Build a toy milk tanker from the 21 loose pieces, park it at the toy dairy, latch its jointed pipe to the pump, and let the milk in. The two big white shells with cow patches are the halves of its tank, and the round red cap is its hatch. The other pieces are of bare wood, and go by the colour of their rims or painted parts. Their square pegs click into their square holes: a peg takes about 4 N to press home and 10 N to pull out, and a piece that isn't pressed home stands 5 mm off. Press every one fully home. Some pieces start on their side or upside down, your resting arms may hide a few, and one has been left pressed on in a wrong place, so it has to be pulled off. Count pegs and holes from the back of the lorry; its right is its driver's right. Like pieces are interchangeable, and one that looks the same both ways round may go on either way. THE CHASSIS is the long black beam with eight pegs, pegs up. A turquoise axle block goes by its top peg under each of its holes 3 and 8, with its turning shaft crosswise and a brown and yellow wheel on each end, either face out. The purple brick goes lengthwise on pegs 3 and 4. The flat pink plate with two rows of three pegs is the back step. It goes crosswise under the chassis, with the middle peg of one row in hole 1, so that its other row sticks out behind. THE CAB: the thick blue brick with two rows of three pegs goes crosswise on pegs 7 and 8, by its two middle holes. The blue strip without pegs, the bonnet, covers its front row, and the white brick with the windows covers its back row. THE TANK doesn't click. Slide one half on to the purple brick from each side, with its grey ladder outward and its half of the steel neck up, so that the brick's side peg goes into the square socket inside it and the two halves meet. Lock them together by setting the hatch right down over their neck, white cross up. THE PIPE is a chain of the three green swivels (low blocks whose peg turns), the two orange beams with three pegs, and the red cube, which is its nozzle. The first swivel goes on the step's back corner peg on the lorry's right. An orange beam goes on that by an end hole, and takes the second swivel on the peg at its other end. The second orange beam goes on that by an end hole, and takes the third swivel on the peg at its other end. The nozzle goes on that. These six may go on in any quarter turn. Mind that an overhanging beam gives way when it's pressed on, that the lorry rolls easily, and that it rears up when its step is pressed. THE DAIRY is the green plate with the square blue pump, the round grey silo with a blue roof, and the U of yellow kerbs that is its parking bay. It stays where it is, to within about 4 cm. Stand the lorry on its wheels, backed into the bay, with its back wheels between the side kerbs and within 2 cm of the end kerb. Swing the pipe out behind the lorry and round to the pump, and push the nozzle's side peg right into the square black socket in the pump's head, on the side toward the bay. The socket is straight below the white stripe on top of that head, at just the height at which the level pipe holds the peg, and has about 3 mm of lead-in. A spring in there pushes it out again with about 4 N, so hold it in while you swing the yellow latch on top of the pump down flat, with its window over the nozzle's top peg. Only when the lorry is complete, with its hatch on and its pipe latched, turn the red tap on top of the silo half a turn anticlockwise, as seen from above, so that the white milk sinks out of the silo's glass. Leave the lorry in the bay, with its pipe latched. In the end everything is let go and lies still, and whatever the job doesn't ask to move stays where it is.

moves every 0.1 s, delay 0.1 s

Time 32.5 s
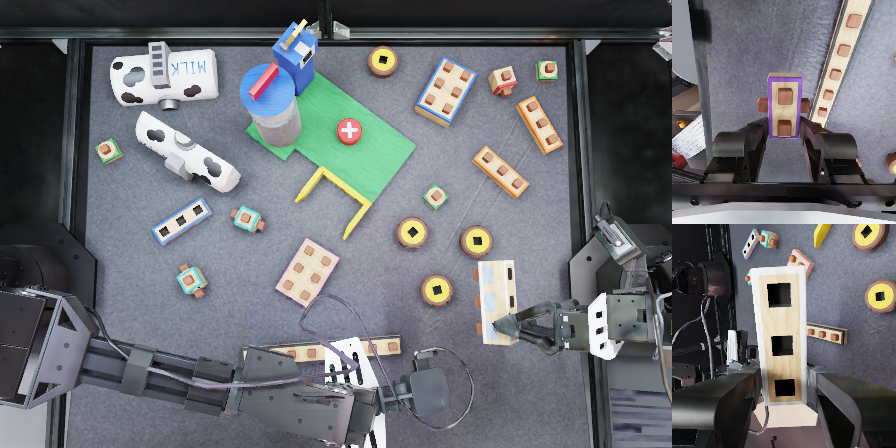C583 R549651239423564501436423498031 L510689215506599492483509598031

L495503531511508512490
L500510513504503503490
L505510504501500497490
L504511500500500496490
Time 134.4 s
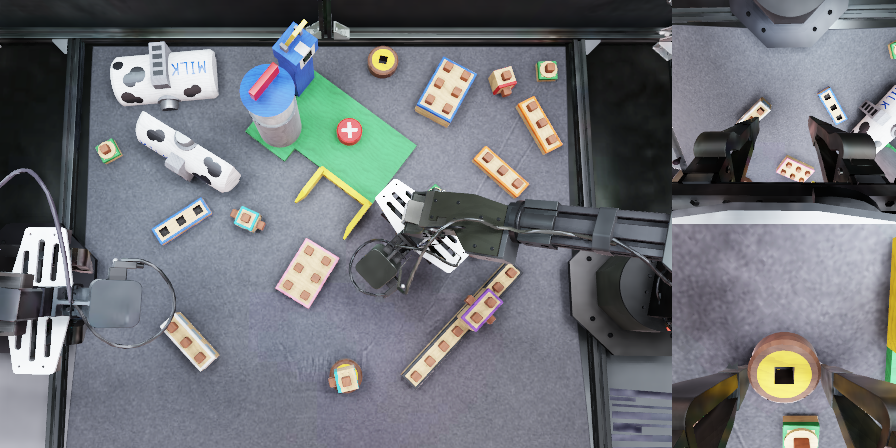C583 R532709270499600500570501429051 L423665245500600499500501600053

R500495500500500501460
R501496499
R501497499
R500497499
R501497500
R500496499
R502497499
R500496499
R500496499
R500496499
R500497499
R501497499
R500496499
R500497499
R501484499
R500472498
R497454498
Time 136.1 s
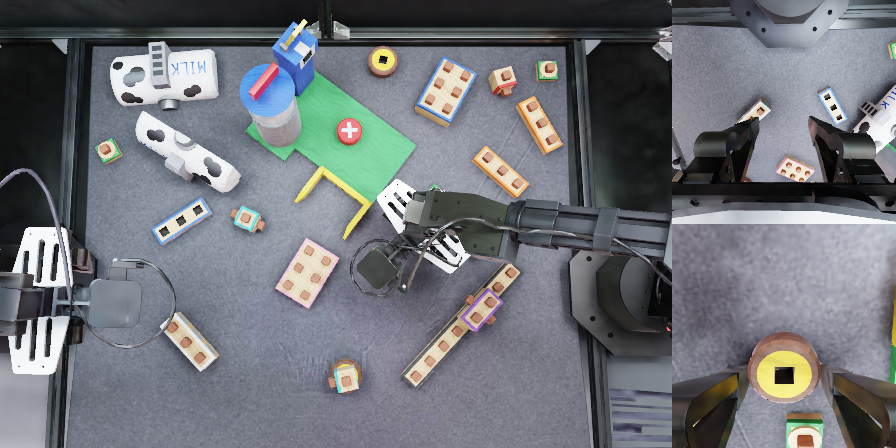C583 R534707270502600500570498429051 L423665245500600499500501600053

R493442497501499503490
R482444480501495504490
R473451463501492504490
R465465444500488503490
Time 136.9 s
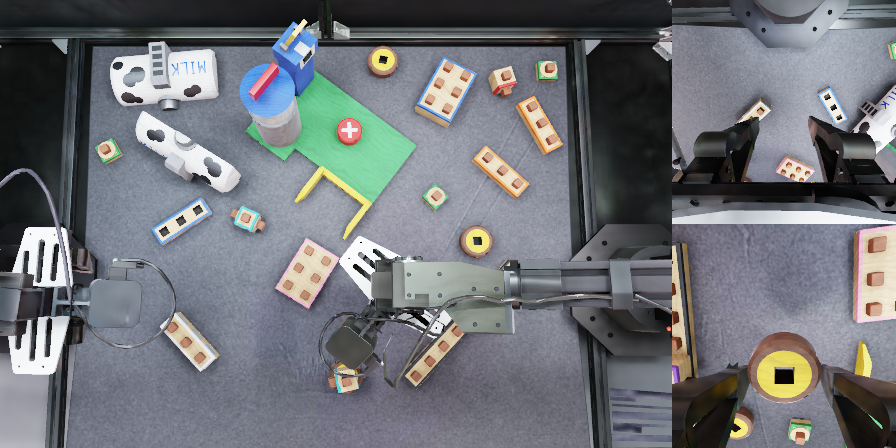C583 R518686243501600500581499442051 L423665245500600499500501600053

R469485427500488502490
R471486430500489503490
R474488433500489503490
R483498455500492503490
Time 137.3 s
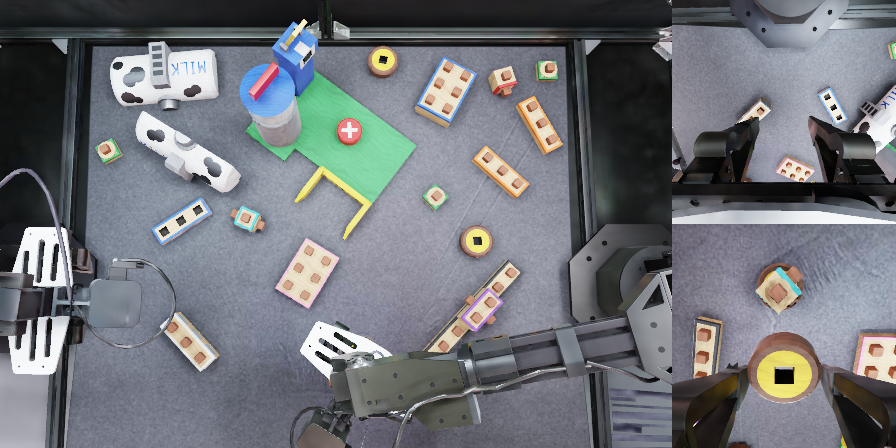C583 R510685222501600501587499451051 L423665245500600499500501600053

R490507473500495503490
R494502487499498503490
R495497494
R496490494499500503490
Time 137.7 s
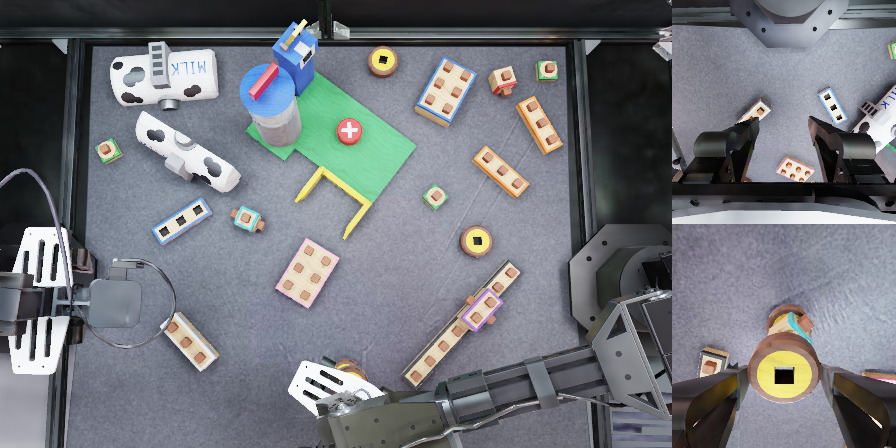C583 R507689214502600501590499456051 L423665245500600499500501600053

R496489494499499503490
R497489495499499503490
R497490495499499503490
R497490495499499503490
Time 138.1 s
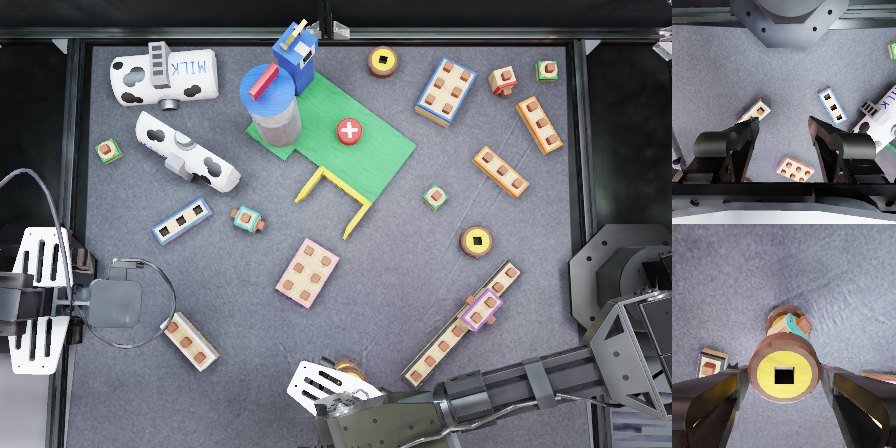C583 R507689214502600501590499456051 L423665245500600499500501600053

R498490495499499503490
R498490494499499503490
R498490495499499503490
R498490496499499503490
R497489495499499503490
R498490496499499503490
R499490495
R498490496499499503490
R497490496499489503490
R497490495498478503490
R497492495498471503490
R496491495498469504490
R497491496498469504490
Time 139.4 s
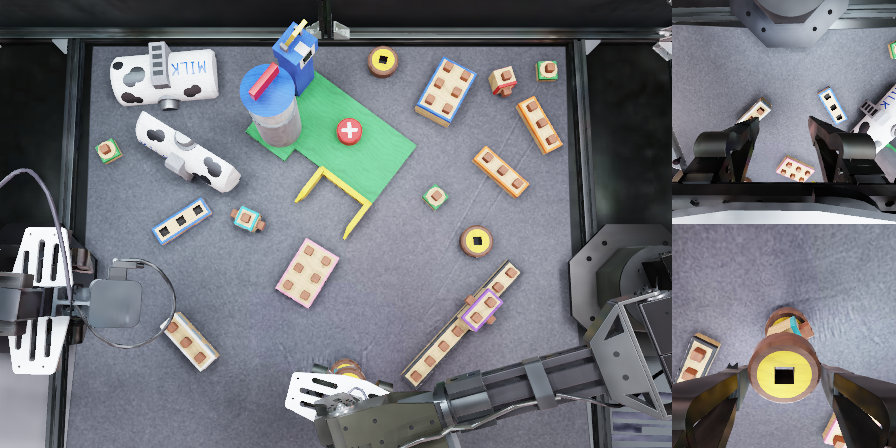C583 R506689214501600500599499486051 L423665245500600499500501600053

R497491496497468503490
R498492497498473503490
R499493498498478503490
R500492497498487502490
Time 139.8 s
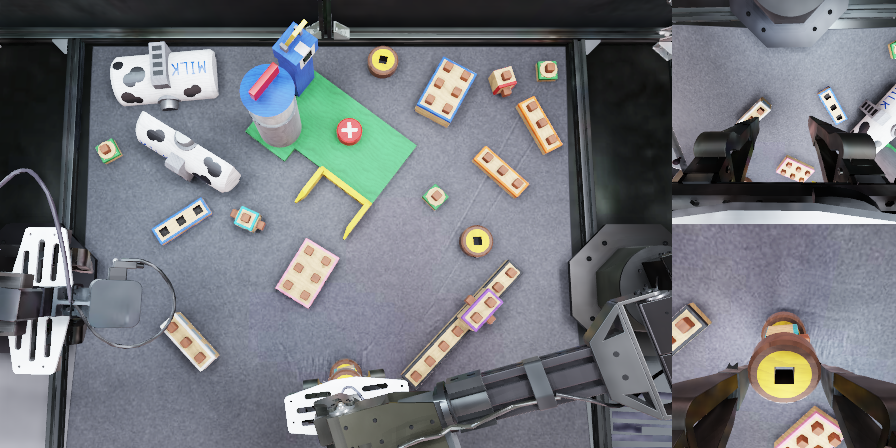C583 R506689213500600499598501521051 L423665245500600499500501600053

R500491498499495502490
R499490499
R500491498
R500491498
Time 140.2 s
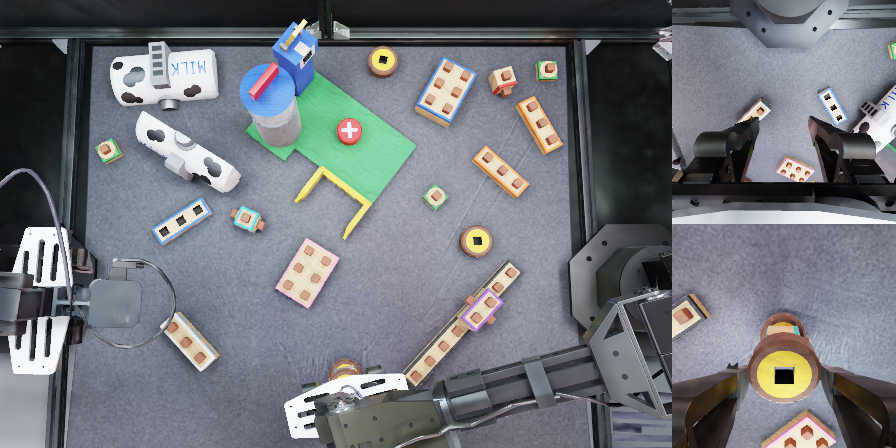C583 R505690213500600498597501525051 L423665245500600499500501600053

R499490498499499503490
R499490498
R500490497
R501491498
R500490498
R500490498
R500490498
R499490498
R500489497
R500490498
R499491499
R501491500
R501493500
R500494500
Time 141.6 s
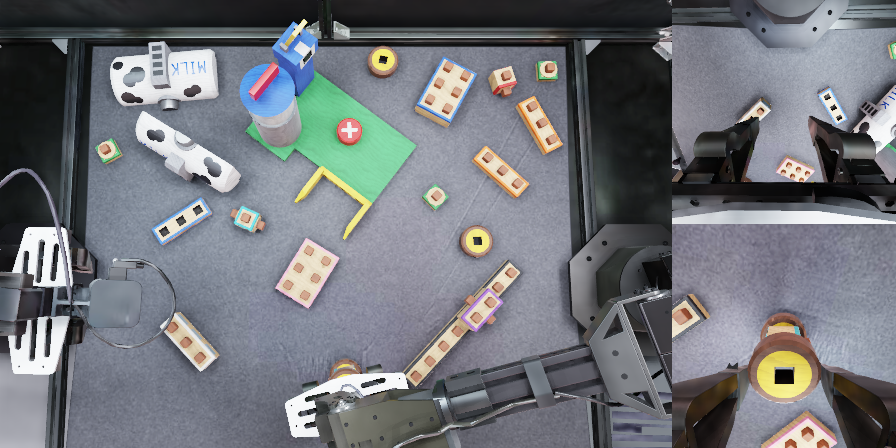C583 R506691214500600498597501525051 L423665245500600499500501600053

R500492500
R500491499
R500490499
R500489499
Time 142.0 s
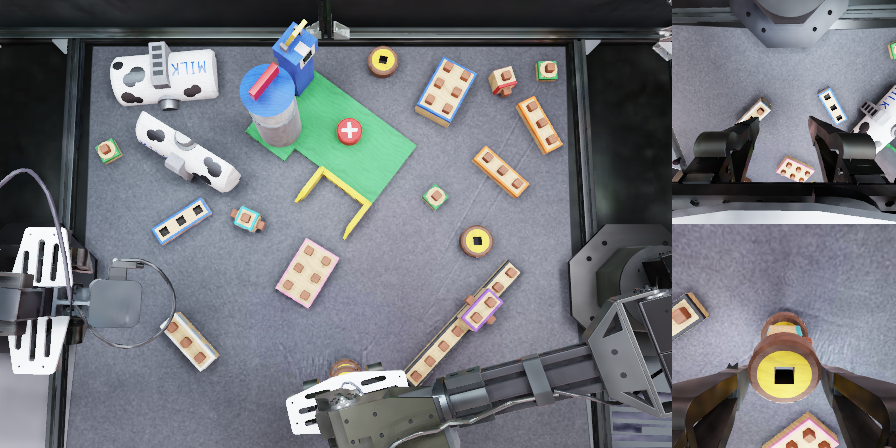C583 R506691214500600498597501525051 L423665245500600499500501600053

R500489498
R500489498
R500489499
R500489498
R499489498
R499489498
R499489499
R499489498499499503490
R500489498
R500490498
R500489499
R499488497499499503490
R499489497499499503490
R499489498
R500490498
R499488498
R500489499
R500492498
R500493499
R500493498
R500493498
R500494497
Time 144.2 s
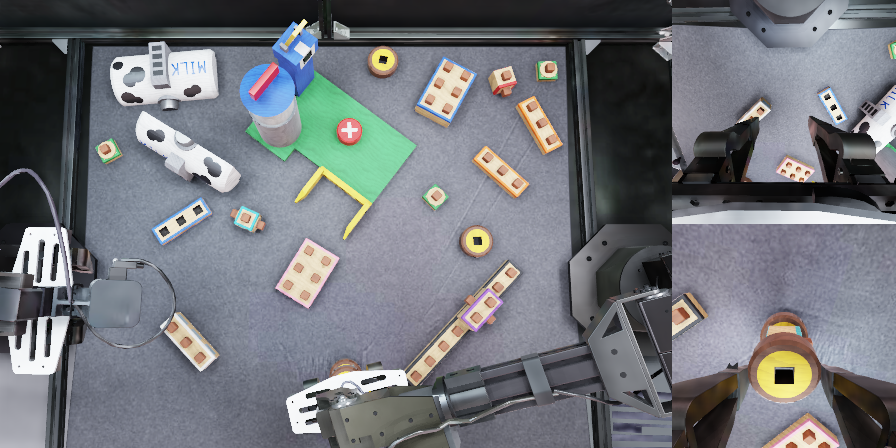C583 R506692214499600498597501525051 L423665245500600499500501600053

R500495499
R500495498
R500495499
R501495499
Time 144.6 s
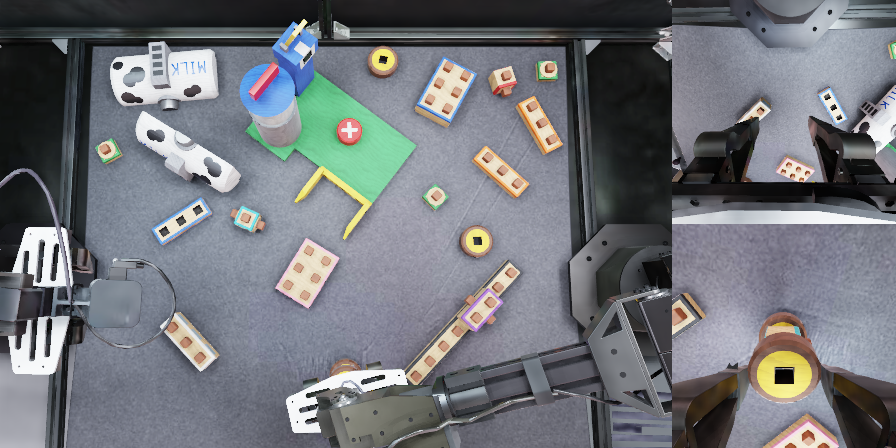C583 R505692214499600498597502525051 L423665245500600499500501600053

R501494498
R501494498
R501493498
R501494498
R501494498
R501494498
R500494498
R500493499
R501494498
R501493498
R500494499
R500493498
R501495498
R501494498
R500493499
R501494498
R501495498
R501496498
R500495498
R501496498
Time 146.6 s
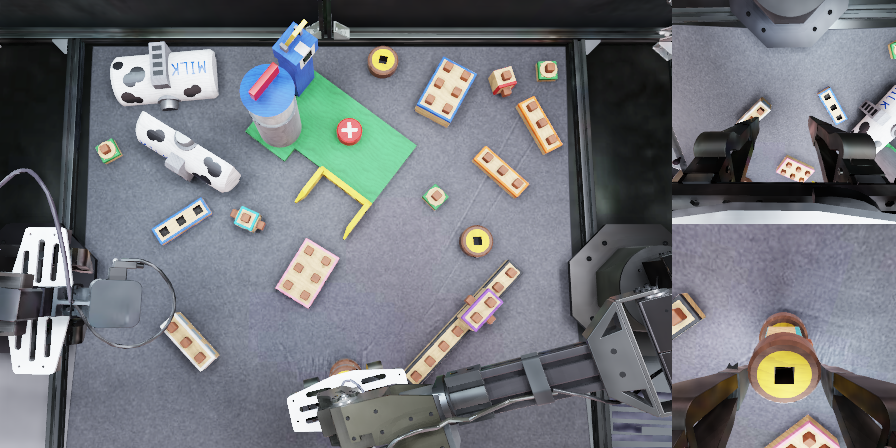C583 R506693214499600498597502525051 L423665245500600499500501600053

R501496497
R501496498
R500496498
R501495498
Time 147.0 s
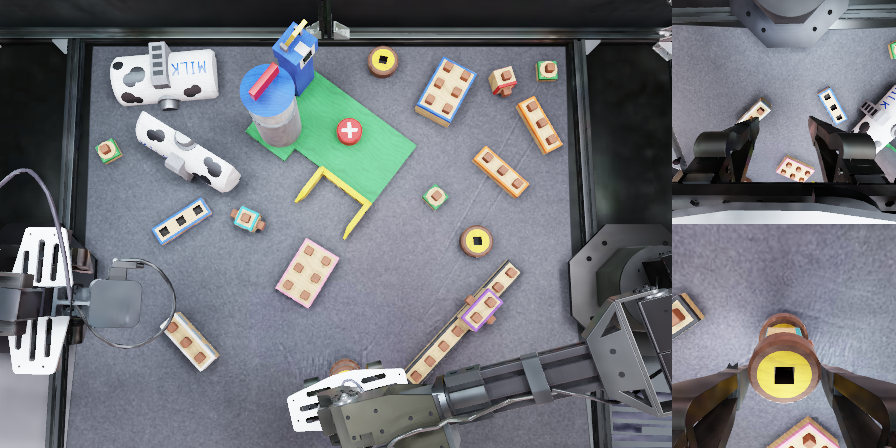C583 R506694214499600498597502525051 L423665245500600499500501600053

R501495498
R501494498
R500494498
R500494498
R501494497
R501494498
R500493498
R501493498
R500493498
R500493498
R501493498
R500493497
R501498498
R502501499
R502503499
R502505501
R502502501
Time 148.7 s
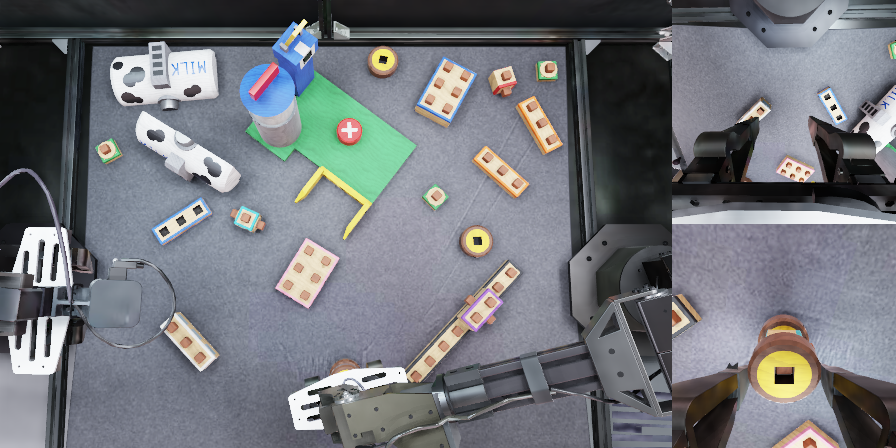C583 R506695214498600497597503525051 L423665245500600499500501600053

hold
R502500502
R502499502
R502500502
R502500501
R502500501
R501495500
R499489501
R500490501
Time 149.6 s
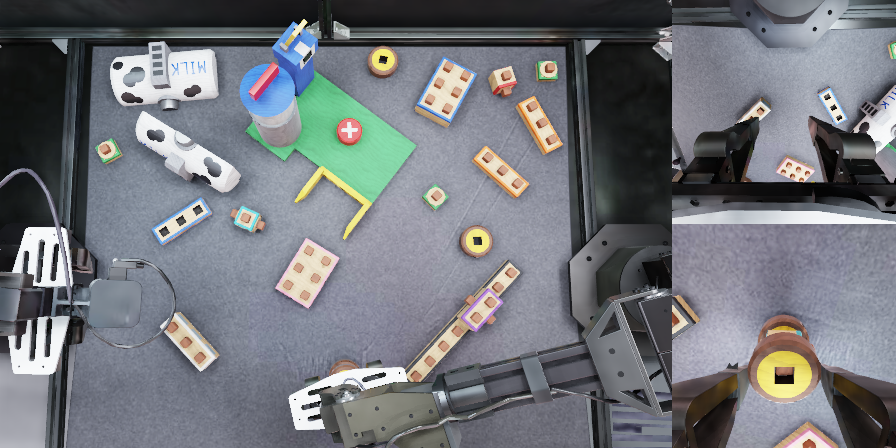C583 R506695214498600498597502525051 L423665245500600499500501600053

R498490500
R496490498
R497491498
R496490498
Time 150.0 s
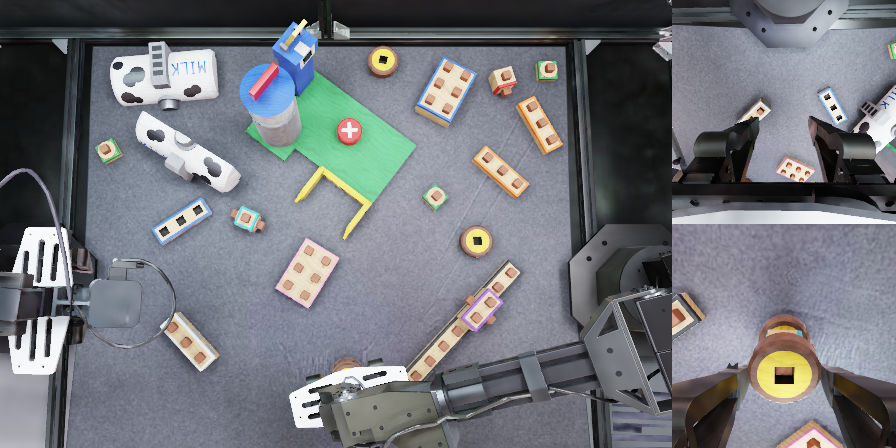C583 R506695215499600498597501525051 L423665245500600499500501600053

R497490498
R497491498
R496490498
R497490498
R497491497
R497490498
R496490498
R496490498
R497491498
R497491497
R497491498
R497491498
R497491498
R498492498
R497491498
R498492498
R498492498
R498491498
R498492498
R498492498
R497491498
R498492498
R498492498
R498492499
R499493499
R499492499
R499493499
R498492499
R498492498499499502514
R498493498
R498492498
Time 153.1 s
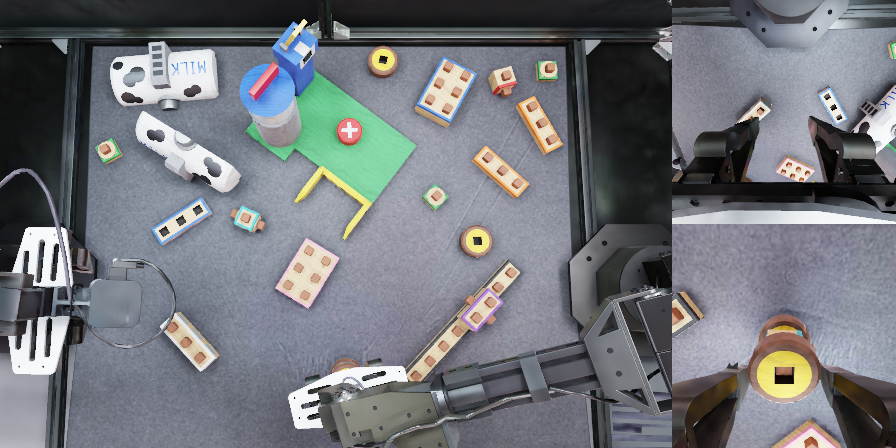C583 R506695215499600498597501525052 L423665245500600499500501600053

R498493498
R498492498
R499493499
R499489498
R498483498
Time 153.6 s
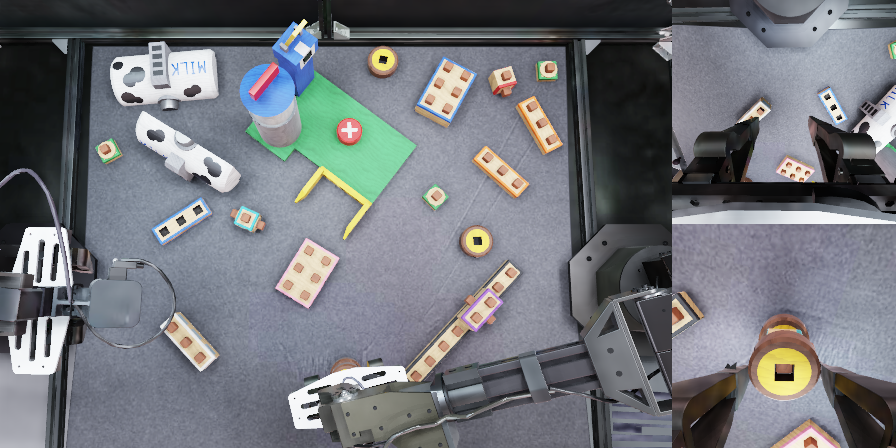C583 R506695215499600498597502526053 L423665245500600499500501600053

R498480499
R498479497
R499479498
R499480499
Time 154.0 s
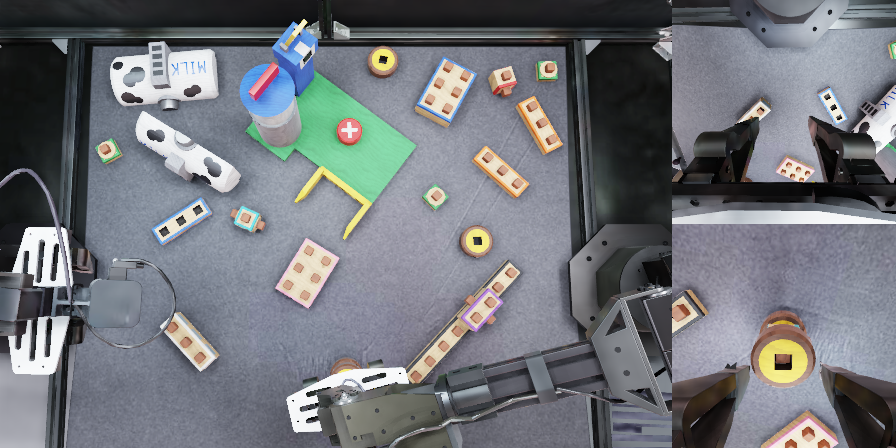C583 R506690215499600498597502526053 L423665245500600499500501600053

R499485499
R499489498
R499492498
R499493499
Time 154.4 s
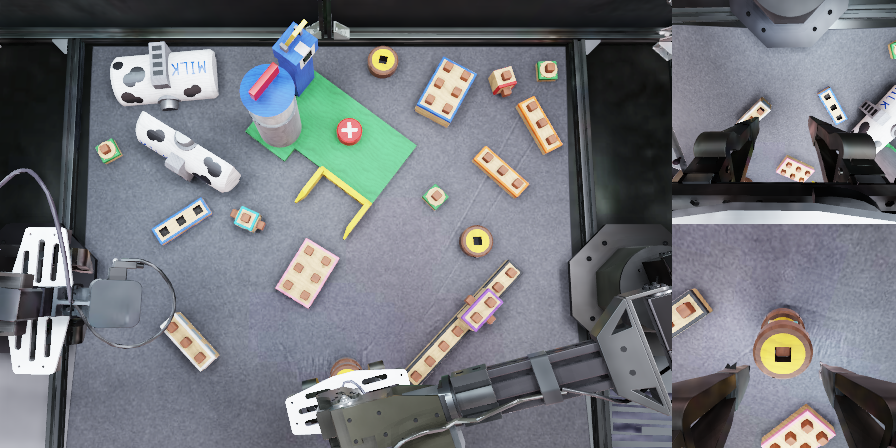C583 R506688215499600498597502525053 L423665245500600499500501600053

R499493498
R499493498
R499493498
R500493497
R499494498
R499493498
R499494499
R499493499
R499494499
R499494497
R499494499
R499493498
R499492498
R500494498
R500497500
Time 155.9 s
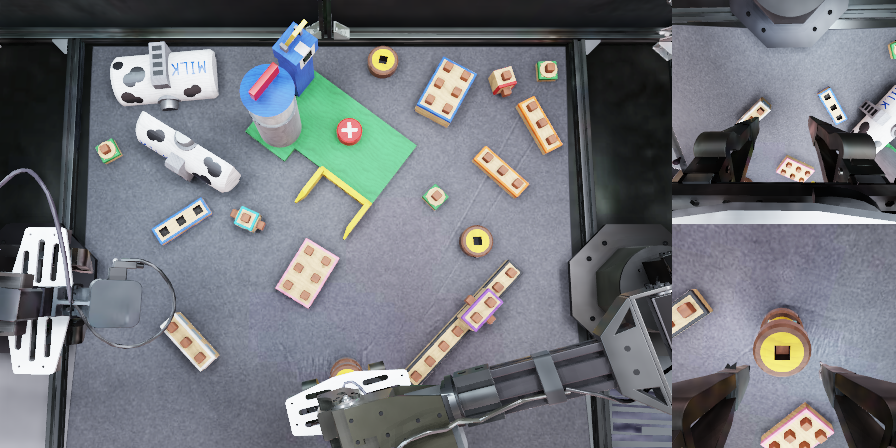C583 R506687215498600497597503525053 L423665245500600499500501600053

hold
R500499498
hold
R500498499
R499498499
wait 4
R500487500 L510501491498502497500
R501477500 L521502484496503494500
R505463502500504500500 L537504470491506488500
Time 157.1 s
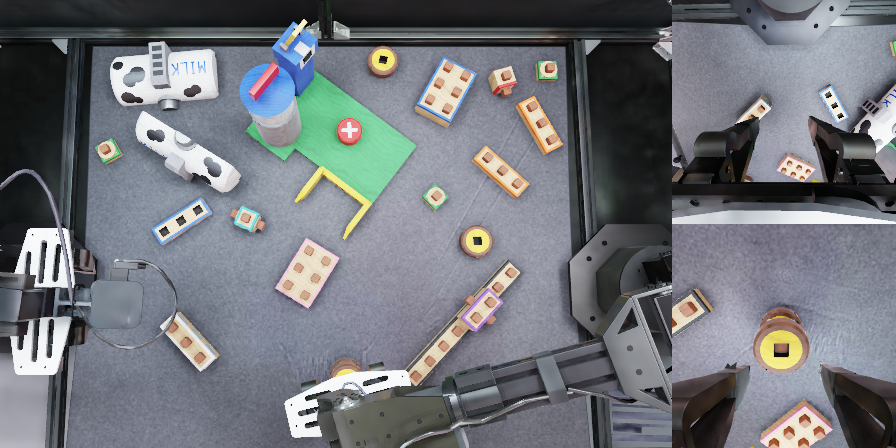C583 R505683215498600497597503525053 L426665244503600498501502600053

R511459505500508500500 L549503459488509484500
R530464514500523500500 L558502451486510480500
R547472524500536499500 L561502448485509479500
R558479530500543498500 L562501445485507477500
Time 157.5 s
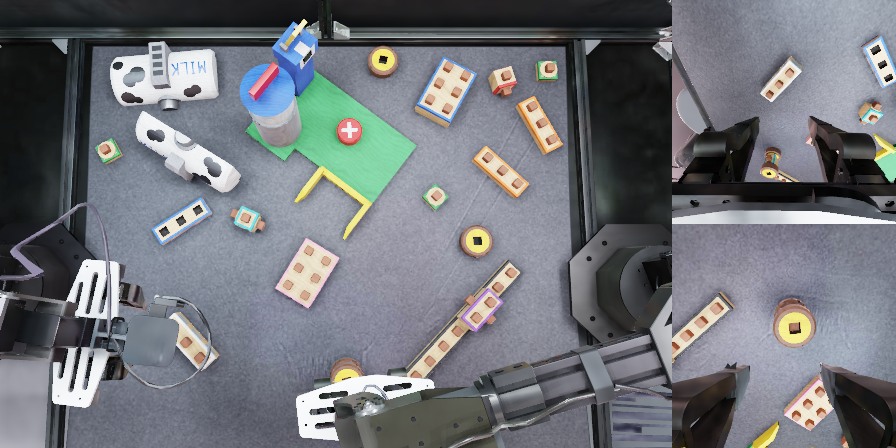C583 R514669218496600497600504500053 L444668229522596481512516598053

R563485534501545497500 L562501444485506476500
R567489533501546497500 L562502444485503475500
R568492531501546497500 L561504445485500474500
R568494531501547497500 L562505449485494468500
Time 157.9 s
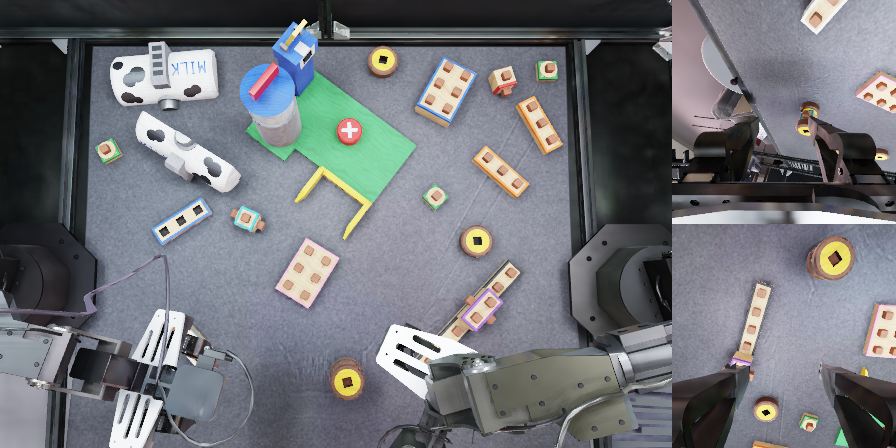C583 R533662227496600498587503451053 L465669212545583467521526594053

R568497531501547497500 L561507454486489465500
R545502520501529497500 L541502470490491474500
R544504519501529496500 L527496478494494480500
R530508513501520495500 L522498492499491484500
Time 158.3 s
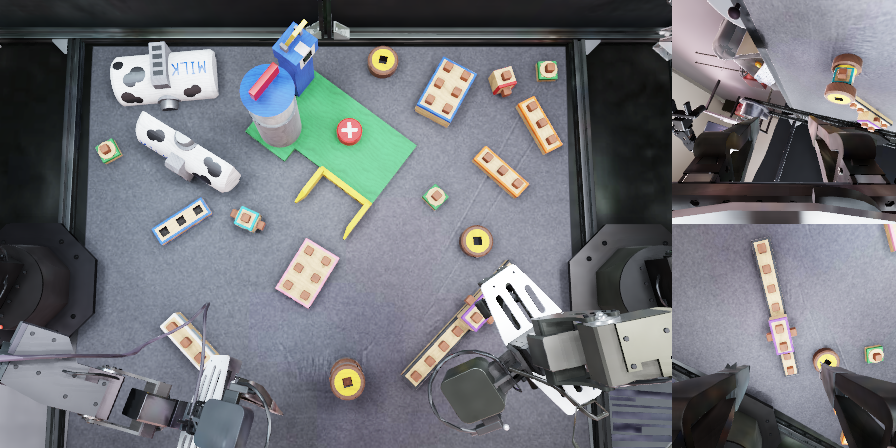C583 R554658237495600499549502413053 L485672198574556463522532592053

R517508509501511496500 L516504502503488488500
R529508513501521496500 L529510507505477482500
R543507518501532496500 L524514519509470475500
R533506514501523496500 L511506517510477478500
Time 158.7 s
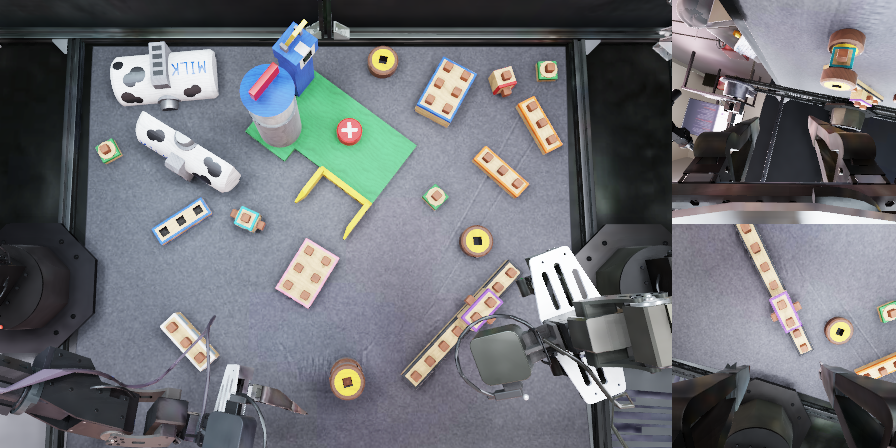C583 R565657241495600500524501403053 L494677201591540486506520598053

R532508513501522495500 L501503526515475475500
R521509508501515495500 L498502522512481482500
R515516507501510496500 L494519517511486486500
R510524505501507495500 L494535514508490489500
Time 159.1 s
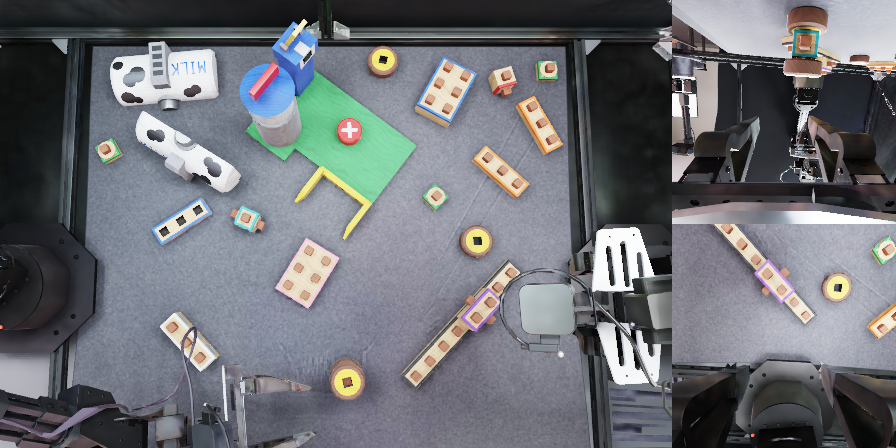C583 R573657244495600501506501400053 L495681208597519513486505599053

R506521504501505495500 L500543508506494493500
R503516503501503495500 L508537504503498496500
R501511502501502496500 L515523501501500497500
R500510501501502496500 L518515502
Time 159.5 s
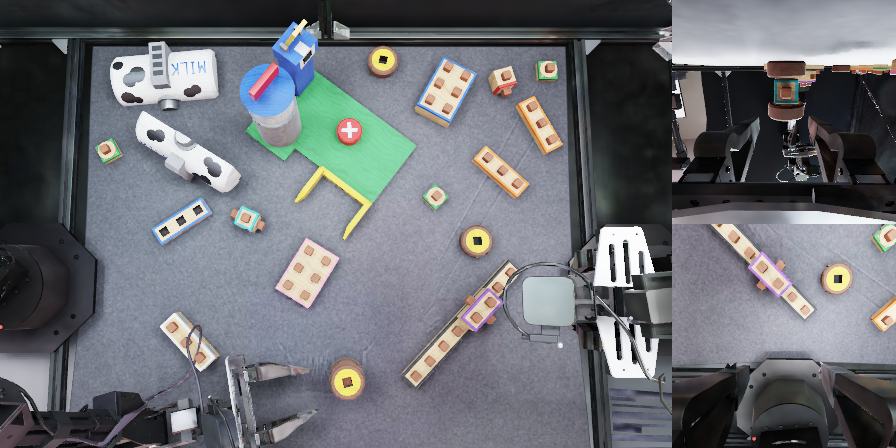C583 R574660245495600501502501400053 L496697210597515518481500598053

R500510502501502496500 L512504503
R501510502501501495500 L507495501
R500509502501501495500 L503492499
R500510502501501495500 L502491498
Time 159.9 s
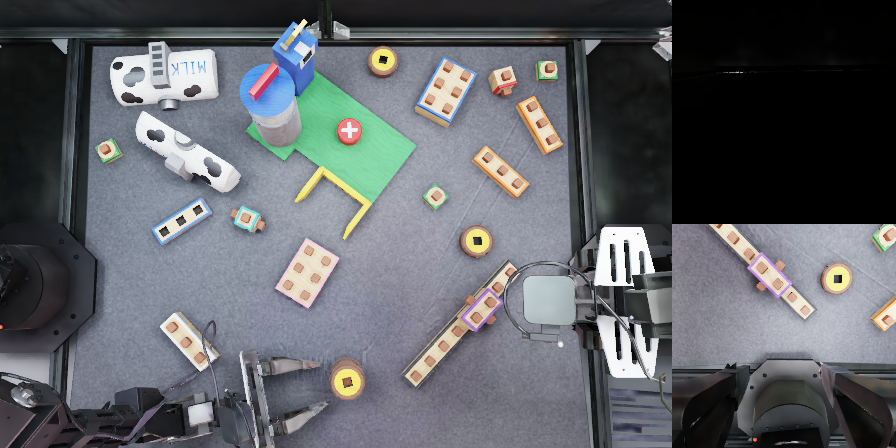C583 R574660245495600501502501400053 L498700212597514519481499598053

R501509502501501495500 L501491500
R500509501501501496500 L501490499
R500509502501501496500 L502489498498501497500
R500509502501501496500 L502489499498500497500
R500509501501500495500 L501492500
R500510502501501495500 L501491500
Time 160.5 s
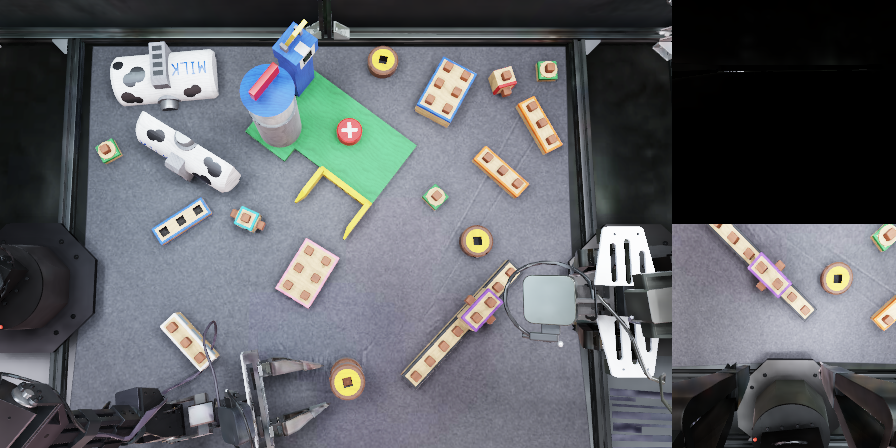C583 R574660245495600501502501400053 L498700211597514519481500598053

R501510501501501495500 L501490499
R500509501501501495500 L501490499
R500509501501501496500 L501491500
R500510502501500496500 L502489499
R501509502501501495500 L502491500
R501509502501501495500 L501492501
R500509501501501495500 L501490500
R499509501501501496500 L501489499
R500510501501501495500 L501490499
R499509501501501496500 L501490499
R500509501501500496500 L502491500
R499509502501501496500 L501489500
R499509501501501496500 L501491500
R500510502501501496500 L501491499
R500509502501500496500 L501491499
R500509501501500495500 L501491500
R501510502501501495500 L501491500
R500509502501501496500 L502491500
R500509502501501496500 L501490500
R500509502501501496500 L501490499
R500509502501501495500 L501490498
R500509502501501495500 L501491500
R500509501501500495500 L507491502
R501510501501501495500 L513492504
R500510501501500495500 L512491503
R501510502501501495500 L512492503500500499500
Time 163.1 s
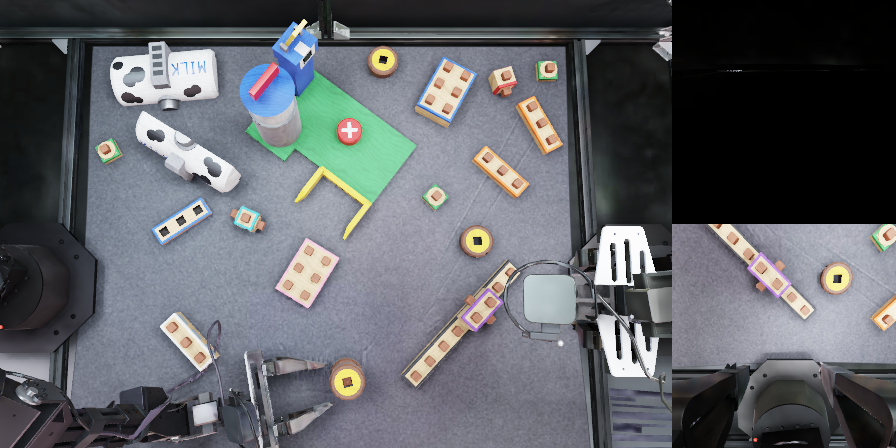C583 R574660245495600501501501400053 L501700212597514519481501598053

R500509501501501496500 L512492502
R499509502501501496500 L512491501
R500509501501500495500 L509492501
R500509501501500495500 L508493501
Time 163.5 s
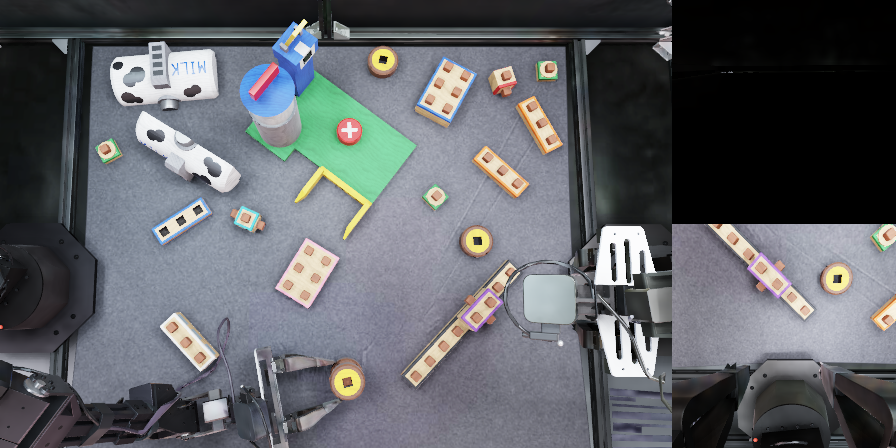C583 R574660245495600501501501400053 L504701213597514519481500598053

R500509502501501496500 L509491500
R500509501501500495500 L510490501
R499509502501501496500 L510490502
R501509502501501495500 L506491502
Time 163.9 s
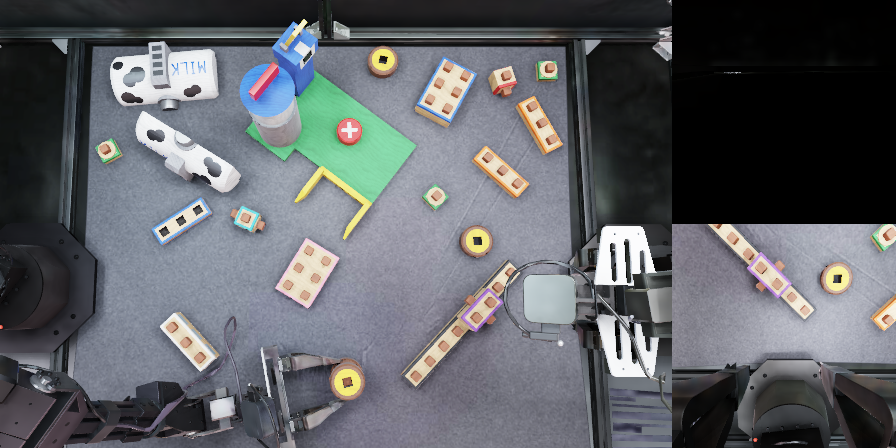C583 R574660245495600501501501400053 L506701213597514519481500598053

R500509501501500495500 L504490500
R500509501501500496500 L503491500
R500509501501500496500 L503489498
R500509501501500495500 L502490500
R500510502501501495500 L502490500
R500509501501500495500 L502490499
R500509501501500495500 L502490499
R500508501501500496500 L502490500
R500509501501501496500 L502490499
R500509501501501495500 L501492500
R500509501501500495500 L501491499
R499509501501500496500 L501491499
R500509502501500496500 L501492501
R500509501501501495500 L502491500
R500509501501500496500 L501491500500500498460
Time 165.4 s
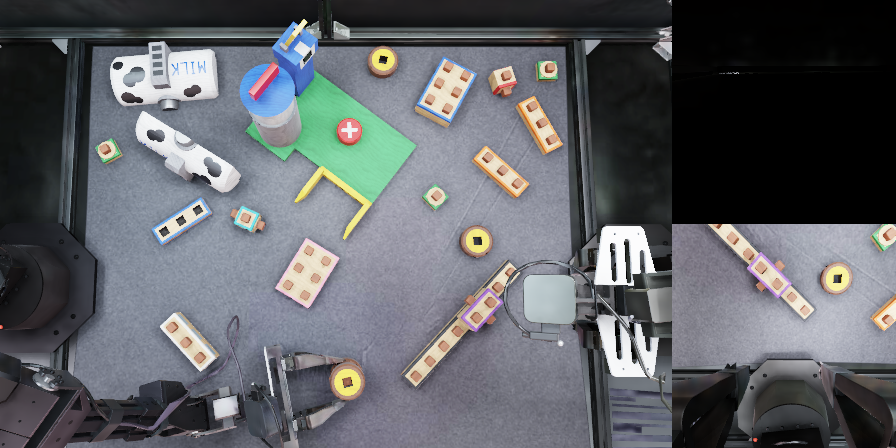C583 R574660245495600501501501400053 L507701213597514519481500598053

R500509502501501496500 L501492500500500498460
R500509502501501495500 L501491500499500498460
R500509501501500495500 L501491499499500498470
R500509502501501495500 L502490499500500497470
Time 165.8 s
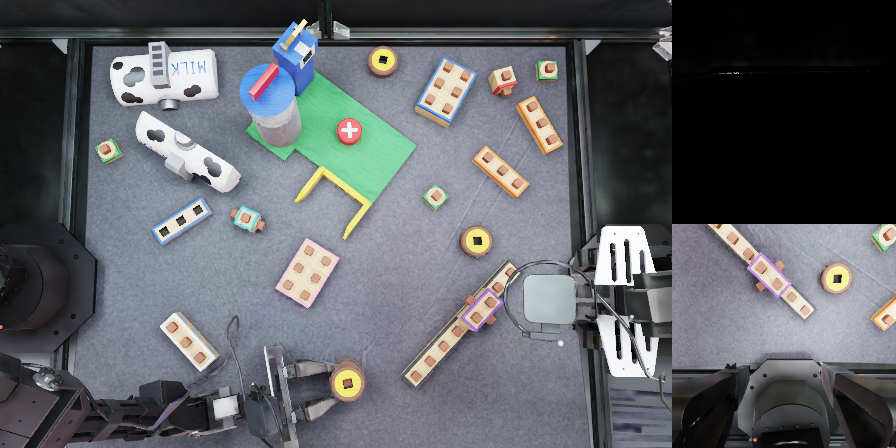C583 R574660245495600501501501400053 L507701213597514519481500598031

R500509502501501496500 L501491499499500498470
R500509501501500496500 L501492500
R500509501501500495500 L501492500
R500509502501501496500 L501492500
R500508502501501496500 L501492499
R500509501501501495500 L502490500
R500509502501501495500 L501491499
R500508501501500496500 L501493500
R500510501501500495500 L501492500
R499509502501501496500 L501492499
R499509502501501496500 L501492500
R500509501501501495500 L501492500
R500509502501501495500 L501492499
R500509501501500496500 L502491500
R500509501501500495500 L502479500
R500509502501501495500 L501468499
R500509502501501496500 L500452500500501498490
R500509501501501496500 L499444500
